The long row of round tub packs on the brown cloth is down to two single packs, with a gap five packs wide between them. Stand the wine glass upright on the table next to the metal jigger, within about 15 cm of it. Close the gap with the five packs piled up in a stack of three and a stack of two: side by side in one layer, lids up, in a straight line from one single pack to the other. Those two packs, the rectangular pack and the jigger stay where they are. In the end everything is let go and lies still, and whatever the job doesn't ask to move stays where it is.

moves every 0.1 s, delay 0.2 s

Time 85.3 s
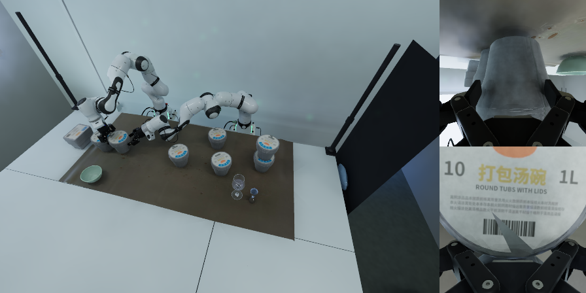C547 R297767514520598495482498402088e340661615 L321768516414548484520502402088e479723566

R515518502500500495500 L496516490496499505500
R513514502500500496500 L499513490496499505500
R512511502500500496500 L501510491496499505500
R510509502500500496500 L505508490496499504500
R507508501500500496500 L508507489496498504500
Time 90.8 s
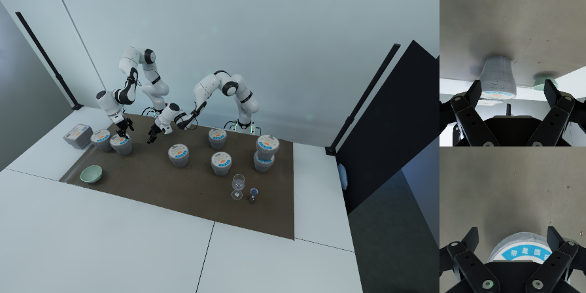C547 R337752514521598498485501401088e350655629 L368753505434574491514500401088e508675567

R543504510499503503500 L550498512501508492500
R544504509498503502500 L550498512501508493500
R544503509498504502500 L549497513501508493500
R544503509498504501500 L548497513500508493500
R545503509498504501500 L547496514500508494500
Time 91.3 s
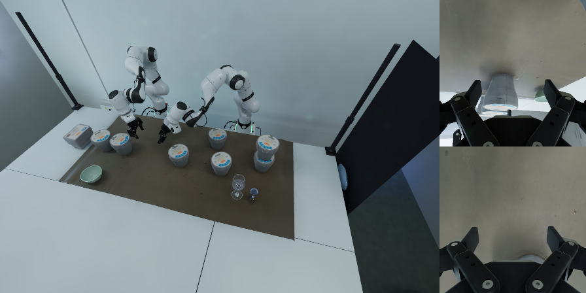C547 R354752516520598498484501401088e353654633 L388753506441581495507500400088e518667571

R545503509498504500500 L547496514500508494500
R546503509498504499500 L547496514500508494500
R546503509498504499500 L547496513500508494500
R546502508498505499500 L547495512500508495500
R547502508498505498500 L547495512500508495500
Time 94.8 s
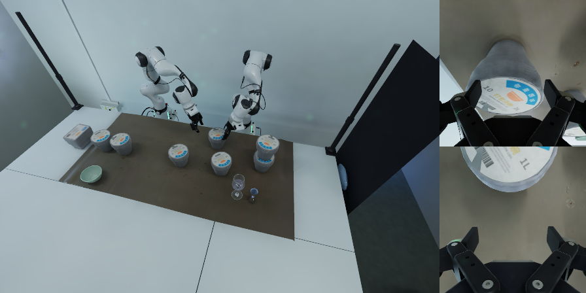C547 R462755534533594490473499404088e368657627 L505759519463592512470501405088e568658618

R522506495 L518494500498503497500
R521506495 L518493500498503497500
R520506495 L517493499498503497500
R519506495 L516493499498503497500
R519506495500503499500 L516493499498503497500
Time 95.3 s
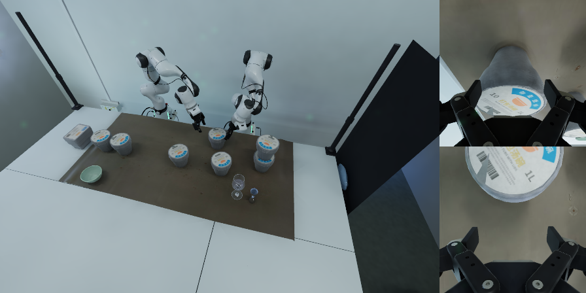C547 R467756535534593489473499404088e369657626 L509759520462592513469501405088e569659620

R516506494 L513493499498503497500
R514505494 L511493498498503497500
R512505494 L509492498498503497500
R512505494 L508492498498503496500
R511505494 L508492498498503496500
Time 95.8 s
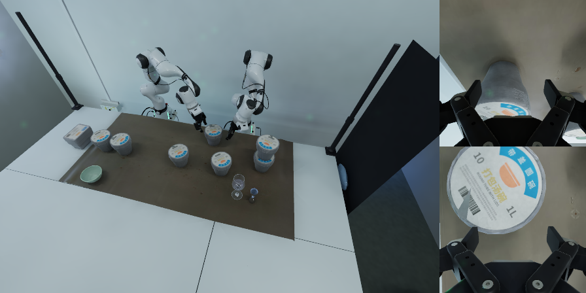C547 R469756535534593490472500404088e370658625 L512759520461591513469500405088e569660621

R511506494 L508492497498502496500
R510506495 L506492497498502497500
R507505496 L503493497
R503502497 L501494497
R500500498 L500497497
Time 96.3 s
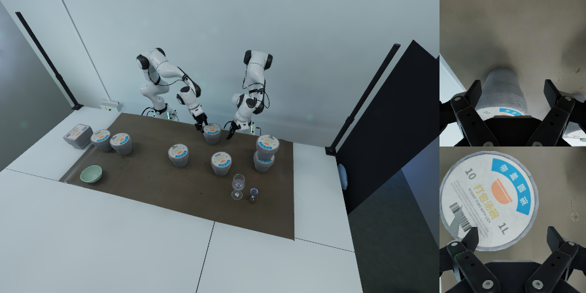C547 R471757534535593489470499404088e371659623 L514759520464593512467499406088e570660622

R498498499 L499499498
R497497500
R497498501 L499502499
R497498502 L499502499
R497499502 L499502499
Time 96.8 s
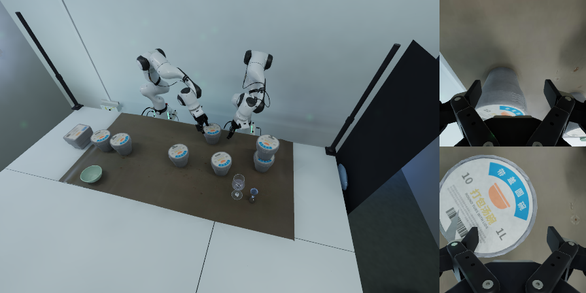C547 R472757533535593489470500405088e371659621 L514757520465593511466499406088e570660623

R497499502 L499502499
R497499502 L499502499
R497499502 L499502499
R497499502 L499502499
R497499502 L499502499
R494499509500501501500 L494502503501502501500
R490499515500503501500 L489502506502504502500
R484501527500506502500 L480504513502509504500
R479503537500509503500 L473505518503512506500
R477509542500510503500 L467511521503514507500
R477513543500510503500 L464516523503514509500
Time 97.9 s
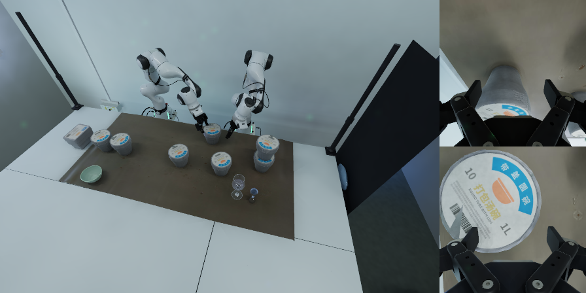C547 R471758536533594488467500405088e371658624 L511758522465593514463500407088e571660621

R482522533500508502500 L468526520503511508500
R489530523500506502500 L473533516502508507500
R497534511500504501500 L480538510500504506500
R504537502 L483539507499502505500
R513534496 L484535506499501505500
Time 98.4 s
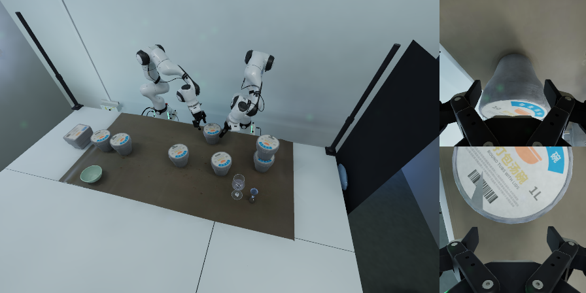C547 R464764549528595486458499409088e369656633 L501764530464590524449503414088e571659615

R520533492 L482530507499500504500
R526526490 L480520507498500504500
R530518489 L479513508498499504500
R529510488502500497500 L480507508498499504500
R527505488 L483504507498499504500e495500505
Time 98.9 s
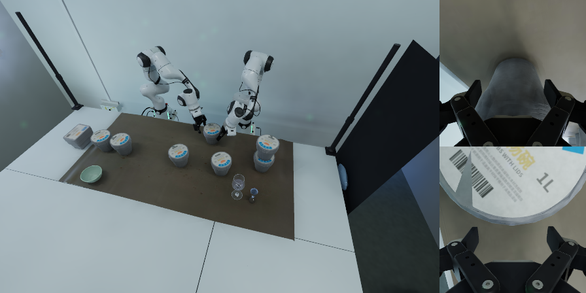C547 R465773548526595484456497410088e371657628 L496774533464590525448503415088e568657609

R520501490 L488500505498498503500e496501508
R515498492 L493497503498498503500
R514492493 L494491503499498503500
R513486493 L494485502499498503500
R513477494 L494475502499498504500
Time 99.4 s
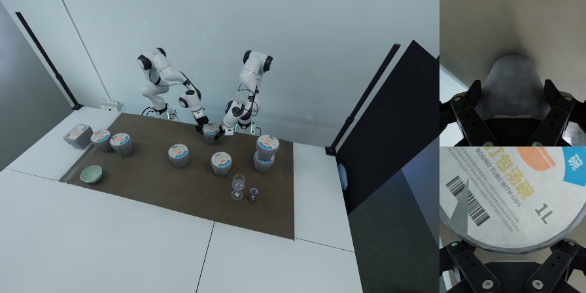C547 R469774547527595485456498410088e372659624 L493775534464590525447502415088e567656609

R512469495 L495466503499498504500
R511465496 L496461504499498504500
R510464497 L496460505499498503500
R510472498500499497500 L497468506498498503500
R510480499500499497500 L497477506498499502500
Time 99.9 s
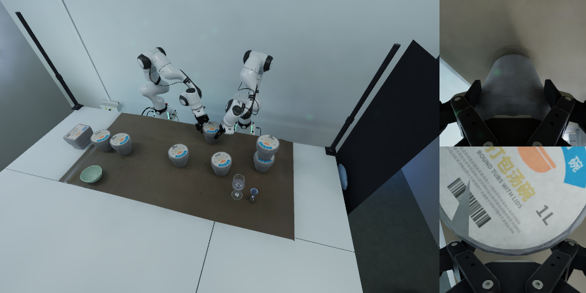C547 R470768546526596485456498410088e372658625 L493770533463589525447502415088e568657610

R510488499501499497500 L497485506
R510492499501499497500 L498489506
R511493499502499497500 L498490506
R511493499502499496500 L498490506
R511493499501499497500 L498490506
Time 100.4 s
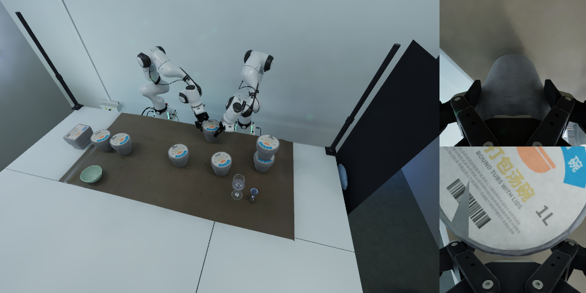C547 R469764546525595484456497410088e371657628 L492765533462589525447501415088e569658614

R509494498500499497500 L497492506
R509495498 L496495505
R508496499 L496498506
R508496499 L496499506
R508496499 L496500506
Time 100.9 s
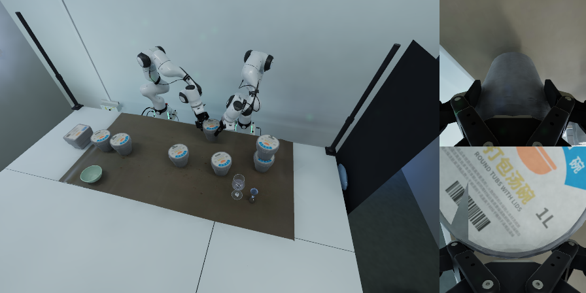C547 R470763546526595485456498410088e371657628 L493763533462589524448500415088e570658616

R508496498 L496500505
R508496498 L496500505
R508496498 L496500505
R508496498 L496500505
R508496498 L496500505
R508496498 L496500505
R508496498 L496500505
R501495497 L489499504
R494494495501499499500 L482498502499500500500
R481493493 L469496499498500499500
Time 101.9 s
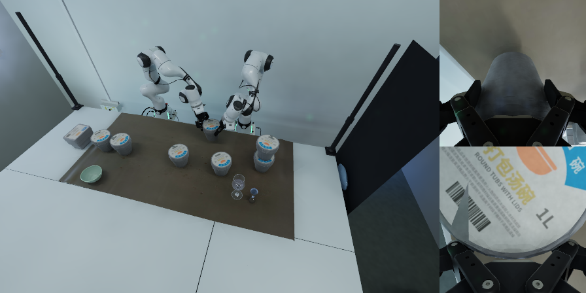C547 R470763546527595485456498410088e371657628 L493763533462589523448500415088e570658616

R470491490501500500500 L456494495498500498500
R460490487500501501500 L446494492498501498500
R455490486 L439495491499502497500
R452491485499502501500 L436499490500503497500
R451493485500502501500 L434501490501503497500
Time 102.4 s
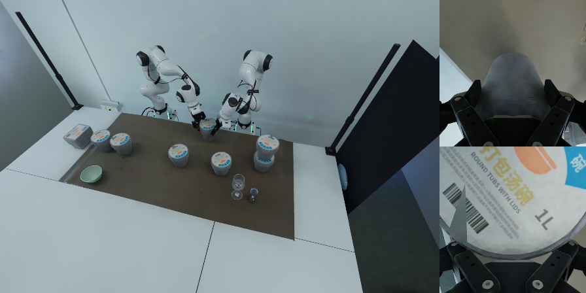C547 R462761544526596488458500409088e369656631 L486760532465592518450498414088e568658615

R451494485500502501500 L433502490501503497500
R452495484500502501500 L433502490501503496500
R452495484 L434502490500503496500
R453496484499502501500 L434502490500503496500
R453496484 L433502490500503497500
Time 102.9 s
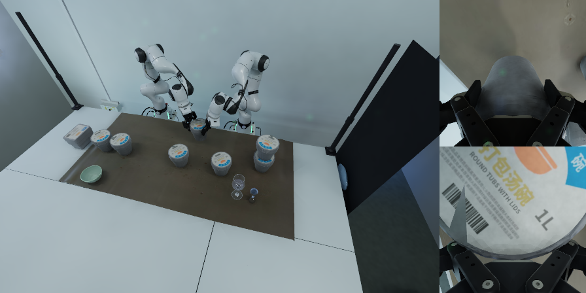C547 R445758540522597490457500410088e365654638 L468757528470594516450498414088e559655606

R453496484 L432503491500503497500
R453497484499501500500 L432503491500503497500
R453497484 L431504491500502497500
R453498483 L431505491500502497500
R454498483 L431506491500502497500
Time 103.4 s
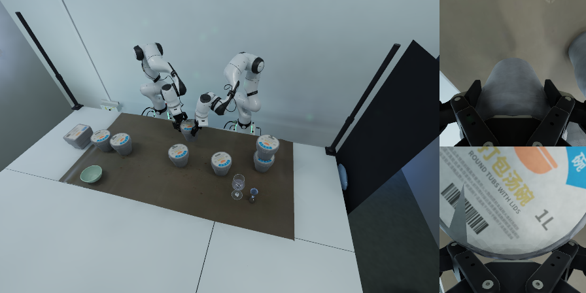C547 R427756536520597490458499409088e362654643 L451755524475596513450498413088e549655596

R454498483499501499500 L431506491501502498500
R455498483 L431507491501502498500
R456498483499500498500 L432508491502502499500
R457498483 L433509491503502500500
R458499483499499498500 L433509491504502501500
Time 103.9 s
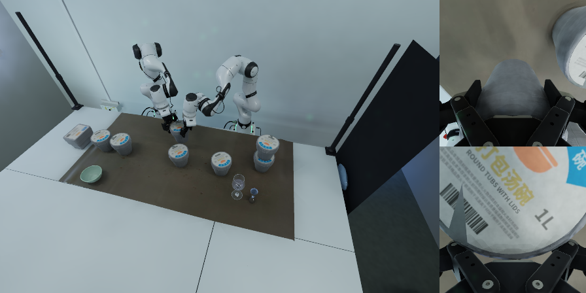C547 R408755531519598491459499409088e359653645 L434753519478597509452497412088e539657585

R458499483 L433510491504501502500
R459499482499499498500 L434510490504501503500
R459499481500499498500 L434510489504500504500
R460499480500498498500 L435511488505500505500
R461499478 L436511486505500505500
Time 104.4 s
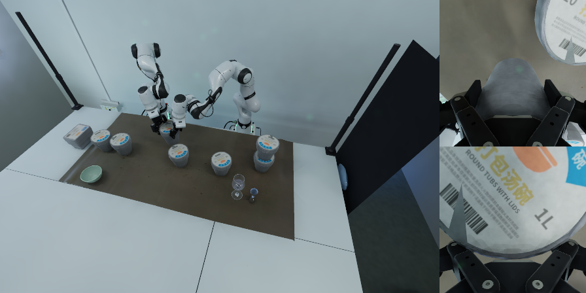C547 R390754526520598490462499408088e357653645 L416752515477597510454498411088e528661575

R462501476500497498500 L436513484506500507500
R462503475501497498500 L437514483506499508500
R462506473502497498500 L437515482507498510500
R462507472502497498500 L437516481508497511500
R461508471502496498500 L437516479508497512500
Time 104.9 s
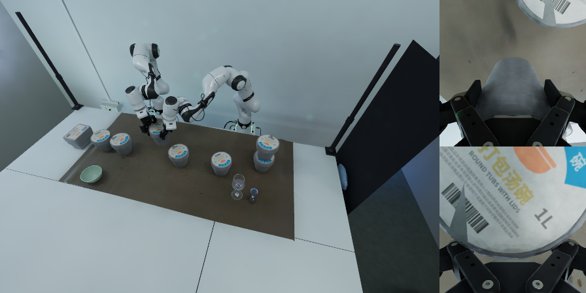C547 R373752521521597489465497406088e355653643 L399751511470595512457498410088e518668567

R461508471502496498500 L436517478508497513500
R461509471502496498500 L435518478507497514500
R461510471502497498500 L435519477507496515500
R462512471502497498500 L436521477506496515500
R463513472502497498500 L437523477506496515500
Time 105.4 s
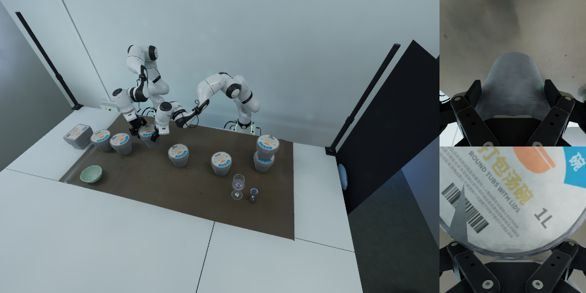C547 R356752514522597490470497405088e353654636 L382750506459590517461500408088e510678560

R465518473502496498500 L440528478506496514500
R468523474502497498500 L443532478505496514500
R479531480502498498500 L455541482504497511500
R490538485 L467547486503498508500
R499539489 L476548489502500506500
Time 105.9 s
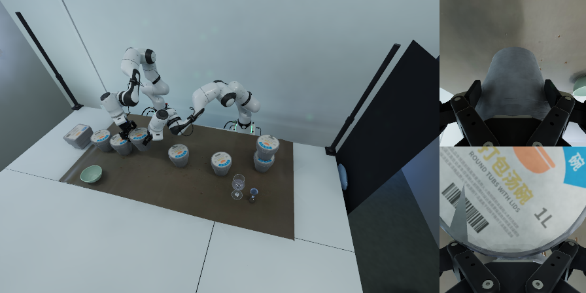C547 R341755508522597492475497403088e350656626 L366754501447583520465500406088e502689554

R503538491 L482545490501500506500
R504533492 L484540491500501506500
R504530494 L484537493500501506500
R504526496 L485534494500501505500
R504524497 L485532495500501505500
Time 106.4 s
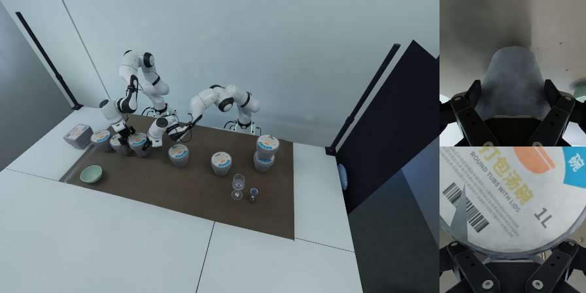C547 R337765506523597494476499403088e349658619 L363764500446581520467502406088e498697551

R504522497 L485530495499501505500
R503521497 L486528495499501506500
R501517498 L489525494499501506500
R499515499 L493523493500501505500
R499513499 L496521493500501505500
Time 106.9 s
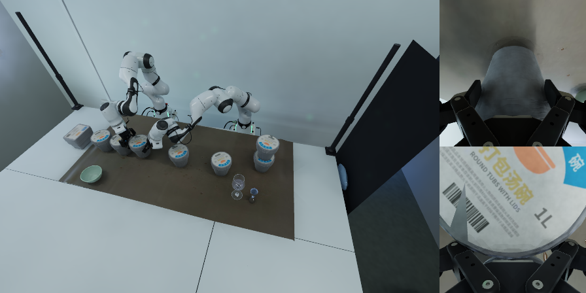C547 R337770506523597494476499403088e349659617 L362769500445581520467502406088e497699550

R498512500 L498520492499501504500
R497511500 L499520492499501504500
R498511500 L500521492499501504500
R499511500 L500521492499501504500
R500511500 L501522492499501503500
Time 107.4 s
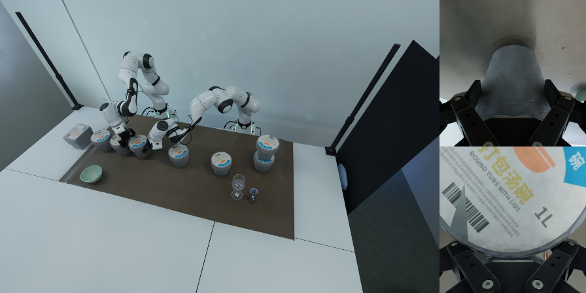C547 R336770506523597493476499403088e349659617 L361769500444580521467501406088e497699550

R500511500 L501522492499501503500
R500511500 L501521492499501503500
R500508500 L501519492
R500505500 L500515493
L500509494
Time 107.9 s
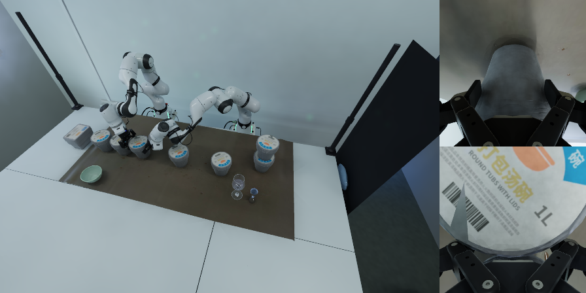C547 R336772506524597493475499403088e348659616 L361771499443579521467501406088e497699550

L500503496
L500501497
L500500497
L500500497
L501500497
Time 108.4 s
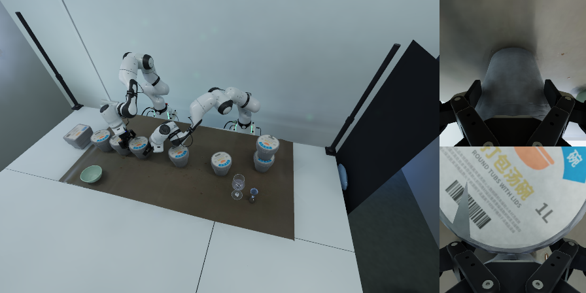C547 R336773505524597493475499403088e348660615 L361774498442579521466500406088e497700549

L500500497
L500500497
L500500498
L500501498
L500501498e502503496
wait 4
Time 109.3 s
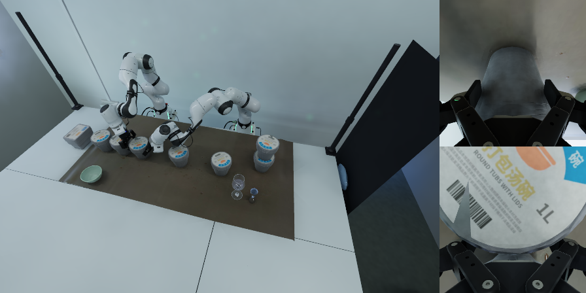C547 R336773505524597493475499403088e348660615 L361774498441578521466499406088e497701549

hold
hold
hold
hold
R496498502 L506498500
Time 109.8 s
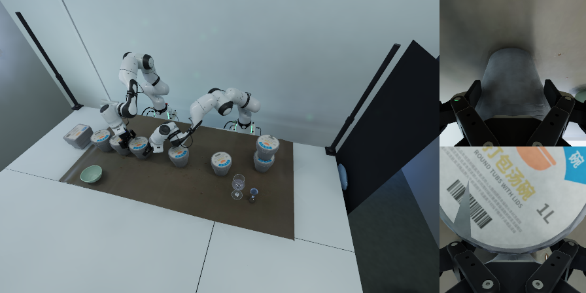C547 R336773505524597493475499403088e348660615 L361774497442579520466499406088e498701548

R494496503 L511496498
R492491503 L514492498
R490487504 L517488498
R489478504 L517481500
R489470504 L518474503
